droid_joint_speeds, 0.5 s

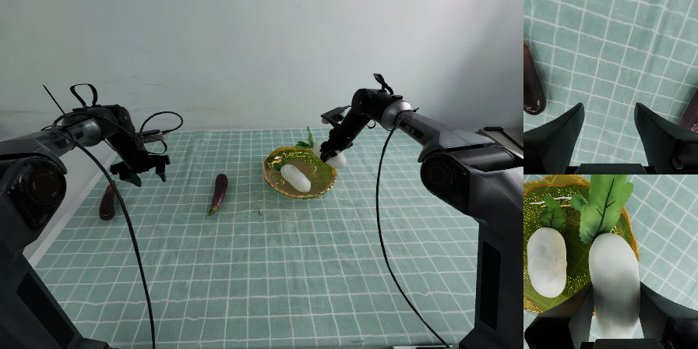R joints 9 130 -116 7 63 -28, 519 -190 104, 27 16 -95, 58 -82 2, 45. L joints 9 114 -91 0 62 -7, 425 362 102, 13 5 -99, 27 -96 -1, 63. Camera 6 28 539, 70 1 -71, -1 -100 -2

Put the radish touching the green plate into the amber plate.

[0.15, 0.10, -0.05, -0.05, -0.02, 0.21, 1.00, 0.28, 0.04, -0.05, -0.01, 0.01, 0.13, 0.39]
